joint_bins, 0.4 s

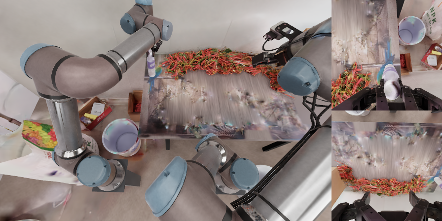R joints 44 -127 110 -95 -70 -42, 376 -370 1148, 50 -2 -87, 0 100 -2, 87. L joints 64 -60 71 -100 -90 -21, 681 121 917, -1 0 -100, 8 100 0, 32. Camera -62 3 1590, 46 2 -89, 2 -100 -1

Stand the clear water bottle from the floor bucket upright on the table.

128 128 128 128 128 128 255 128 128 128 128 128 128 207
